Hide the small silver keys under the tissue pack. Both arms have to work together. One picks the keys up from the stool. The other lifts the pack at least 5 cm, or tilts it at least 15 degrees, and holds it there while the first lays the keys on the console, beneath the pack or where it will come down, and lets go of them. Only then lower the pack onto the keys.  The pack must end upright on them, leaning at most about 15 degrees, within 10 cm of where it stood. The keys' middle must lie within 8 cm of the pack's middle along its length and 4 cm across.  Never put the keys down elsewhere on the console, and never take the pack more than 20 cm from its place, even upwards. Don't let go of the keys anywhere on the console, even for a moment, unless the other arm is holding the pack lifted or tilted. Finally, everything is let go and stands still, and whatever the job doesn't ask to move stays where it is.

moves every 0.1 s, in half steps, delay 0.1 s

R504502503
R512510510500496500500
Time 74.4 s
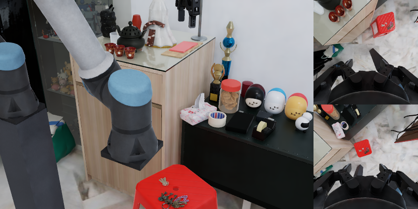C529 R525574524500600499532499405085 L412578585499600498536498407085

R523522522500492500500
R535536533501486502500
R545552544501484502500
R555566553503478501500
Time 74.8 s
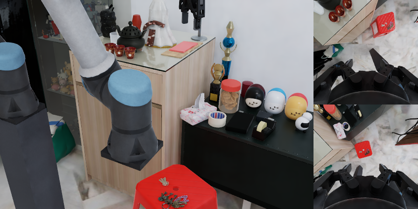C529 R532579529501600500538500408085 L412578585499600498536498407085

R561582561503476501500
R564598566503472501500
R564614571502470504500
R560628572502466504500
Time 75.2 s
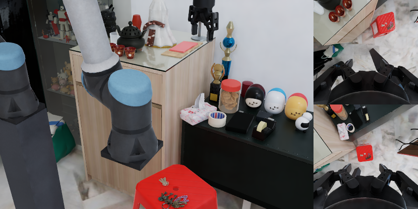C529 R544595541501600502553501415085 L412578585499600498536498407085

R557644572504464503500
R549658569503460501500
R540670565504460500500
R528682558503458501500
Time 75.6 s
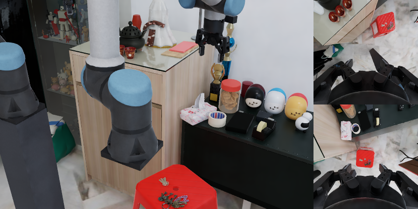C529 R555622554500600505572503431085 L412578585499600498536498407085

R517692550505458502500
R502698539503456501500
R488700529504456500500
R473700517504454500500
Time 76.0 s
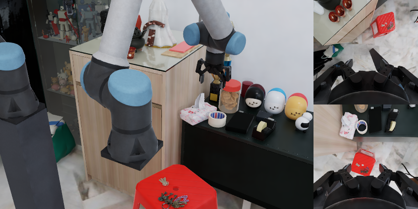C529 R558657563499600508588504452085 L412578585499600498536498407085

R460696505504454500500
R447690494504456500500
R435682484504458500500
R425672473504458500500
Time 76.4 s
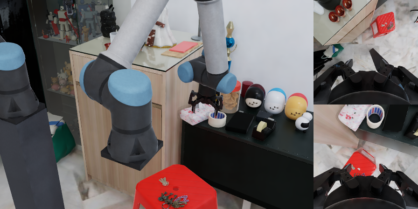C529 R551691563498599511598505479085 L412578585499600498536498407085

R418660464504458500500
R412646456504460498500
R409630450504462498500
R407614447504464498500
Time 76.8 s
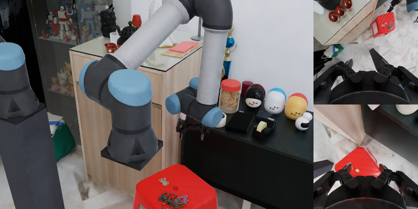C529 R534721555497599514600502507085 L412578585499600498536498407085

R411598445504466500500
R413584446504470500500
R421572448502472499500
R428558452502476499500
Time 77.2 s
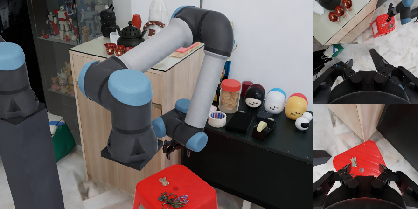C529 R522735548495599516597501524085 L412578585499600498536498407085

R437546456502480499500
R447534462503484501500
R458524472500488500500
R472514481498492501500
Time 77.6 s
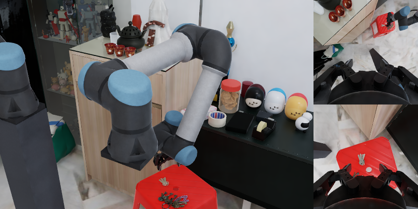C529 R513742541494598517594499535085 L412578585499600498536498407085

R483506489
R492502493
R493502495
R493502495
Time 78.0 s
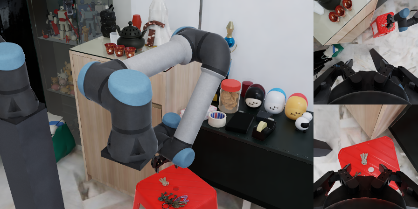C529 R512742541494599516593499536085 L412578585499600498536498407085

R493502495
R493500495
R495500496
hold
hold
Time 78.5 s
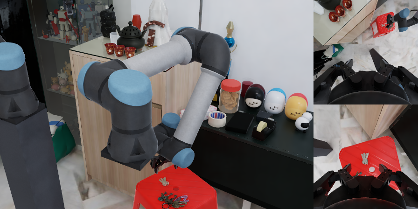C529 R511742540494599516593500536085 L412578585499600498536498407085

hold
R498512501500500500461
R499524503500500500461
R499532503500500500462
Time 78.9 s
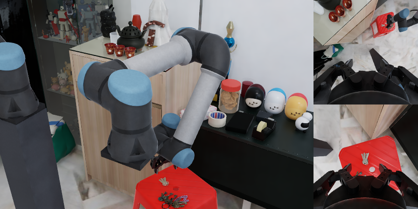C529 R511745540494599516593500536062 L412578585499600498536498407085

R499530503500500500477
R499528503500500500492
R499526503
R499518503
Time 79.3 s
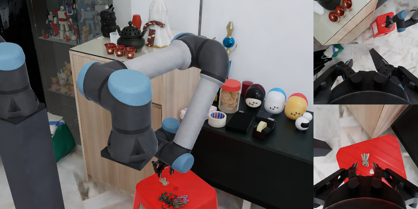C529 R511749540494599516593500536046 L412578585499600498536498407085

R499516503
R500516504
R499518503
R499516503
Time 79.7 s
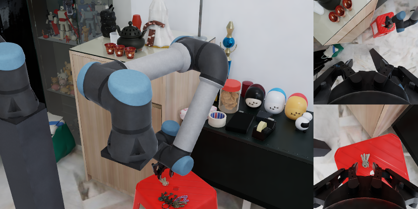C529 R510752541494599516593500536046 L412578585499600498536498407085

R501514502
R501514502
R501514502
R501512502
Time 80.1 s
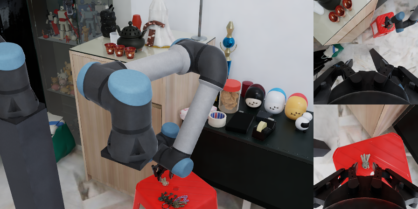C529 R510755541494599516593500536046 L412578585499600498536498407085

R501510502
R501510502
R501508502
R501508502
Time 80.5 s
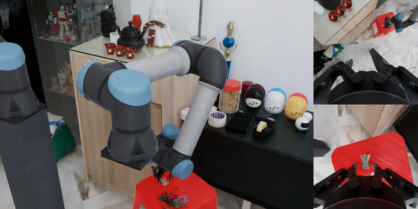C529 R510756541494599516593500536046 L412578585499600498536498407085

R500506500
R500508500
R501506502
R501506502
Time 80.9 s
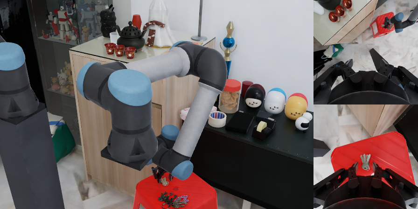C529 R510757541494599516593500536046 L412578585499600498536498407085

R501504502
R501506502
R501506502
R501506502
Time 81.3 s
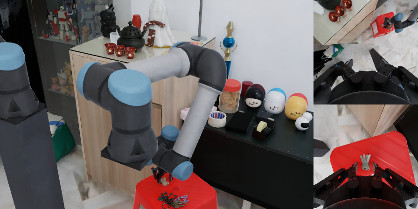C529 R510758541494599516593500536046 L412578585499600498536498407085

R501506502
R501506502
R501508502
R501504502
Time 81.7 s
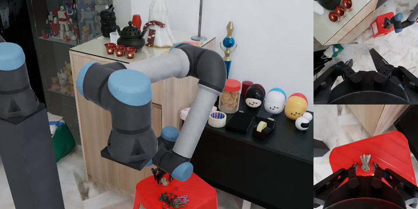C529 R510759541494599516593500536046 L412578585499600498536498407085

hold
hold
hold
hold
R500500500500498500460
